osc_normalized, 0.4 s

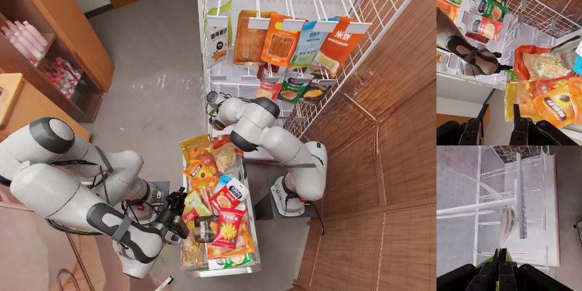R 547 -114 97, 28 -34 -90, -94 11 -34, 3. L -45 151 360, 84 -41 -35, -45 -17 -88, 35. Camera -244 9 1275, 42 -3 -91, -5 -100 1

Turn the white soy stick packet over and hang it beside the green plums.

[0.057, -0.006, -0.014, -0.037, -0.017, 0.054, 1.00, 0.000, 0.000, 0.000, 0.000, 0.000, 0.000, 0.22]
